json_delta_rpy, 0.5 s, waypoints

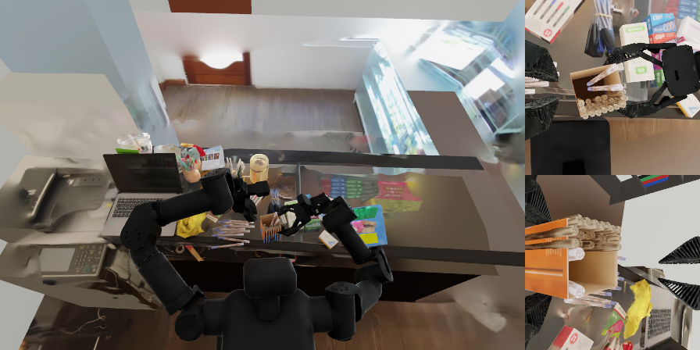R 386 -56 85, -18 83 -52, 98 20 -2, 72. L 385 35 195, 0 -36 -93, -100 1 -1, 19. Camera -115 34 1206, 57 -3 -82, -3 -100 2

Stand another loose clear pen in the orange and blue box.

{"right": {"position": {"x": -0.1, "y": 0.0, "z": 0.0}, "grip": 0.68}, "left": {"position": {"x": 33.7, "y": -3.1, "z": -129.3}, "rotation": {"roll": 12.4, "pitch": 1.0, "yaw": -1.3}, "grip": 0.19}}
